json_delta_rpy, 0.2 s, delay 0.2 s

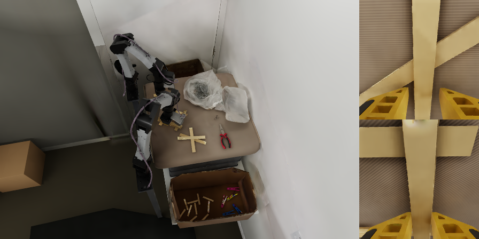R 194 -17 22, -7 3 -100, -57 -82 2, 18. L 187 216 15, 1 -1 -100, -5 -100 1, 31. Camera 107 -809 1262, 11 53 -84, 98 -21 0

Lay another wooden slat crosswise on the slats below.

{"right": {"position": {"x": 0.2, "y": 0.3, "z": 0.1}, "grip": 0.14}, "left": {"position": {"x": 0.0, "y": -0.5, "z": 2.5}, "rotation": {"roll": -0.2, "pitch": 0.2, "yaw": 0.1}, "grip": 0.15}}
